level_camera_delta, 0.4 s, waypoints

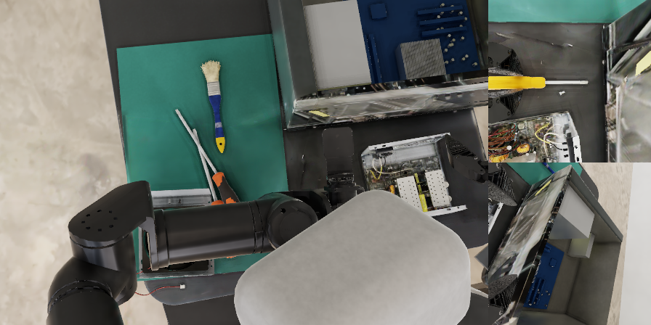R 342 905 229, -45 60 66, 83 2 55, 92. L 175 1129 136, 12 96 25, 99 -13 4, 17. Camera 1157, 0 99 17, 100 0 0

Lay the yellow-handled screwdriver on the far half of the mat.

L502458501500500499483
